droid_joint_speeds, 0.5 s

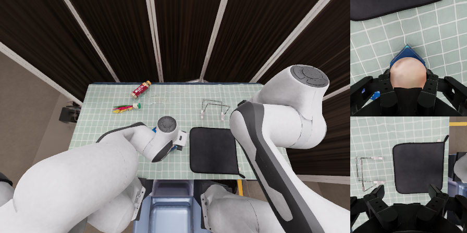R joints 1 -41 -1 -152 -1 113 45, 336 -250 324, 3 -1 -100, -100 -1 -3, 85. L joints -21 -11 -19 -167 -10 155 24, 265 49 93, -2 1 -100, -99 16 2, 52. Camera 121 4 858, 38 4 -92, 10 -99 1

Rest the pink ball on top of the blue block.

[0.00, 0.00, 0.00, 0.00, 0.00, 0.00, 0.00, 0.00, -0.02, 0.00, 0.01, 0.00, 0.00, 0.00, -0.01, 0.86]
